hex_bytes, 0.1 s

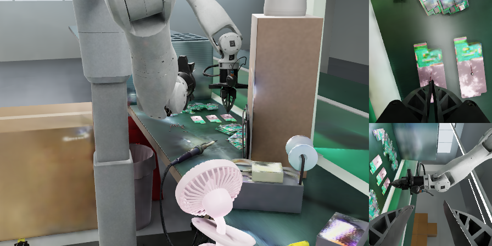R 22 231 1132, 30 1 95, 1 -100 1, 47. L 168 426 1431, 1 99 -14, -100 0 -6, 3. Camera 450, 0 31 95, 100 0 0

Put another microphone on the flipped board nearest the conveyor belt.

8008008008008008006DA7F77FB821800800800FFF
